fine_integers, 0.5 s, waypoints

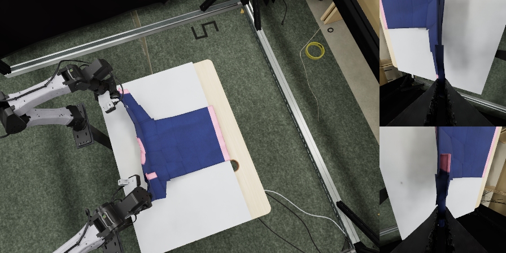R 229 -173 155, 42 12 -90, 90 2 43, 12. L 224 279 137, 38 -11 -92, -93 -3 -38, 11. Camera 383 -209 1218, 8 23 -97, 94 -33 0
22930,-17275,15522,19752,20654,5674,1157,22383,27877,13705,-20579,20476,-5180,1148

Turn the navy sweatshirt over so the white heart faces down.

17784,-17314,10213,20062,21133,5128,0,18284,27263,9537,-20389,21241,-4935,0
